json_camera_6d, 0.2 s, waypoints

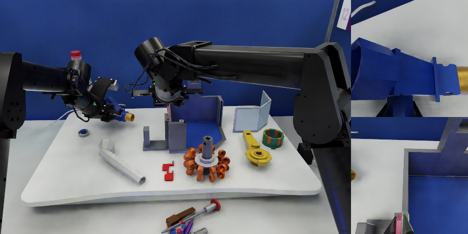R -20 -46 740, -5 16 99, 100 -3 5, 4. L -213 1 877, 28 32 90, 91 19 -36, 22. Camera 465, 0 -88 -48
{"right": {"position": [-0.020, -0.046, 0.740], "rotation": [-0.037, -0.987, 0.155, 0.998, -0.030, 0.051], "gripper": 0.004}, "left": {"position": [-0.213, 0.001, 0.877], "rotation": [0.290, -0.927, 0.239, 0.914, 0.194, -0.357], "gripper": 0.022}}

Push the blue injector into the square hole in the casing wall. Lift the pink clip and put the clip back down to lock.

{"right": {"position": [-0.020, -0.046, 0.739], "rotation": [-0.030, -0.988, 0.154, 0.999, -0.023, 0.045], "gripper": 0.000}, "left": {"position": [-0.212, -0.005, 0.874], "rotation": [0.279, -0.934, 0.225, 0.915, 0.188, -0.356], "gripper": 0.000}}
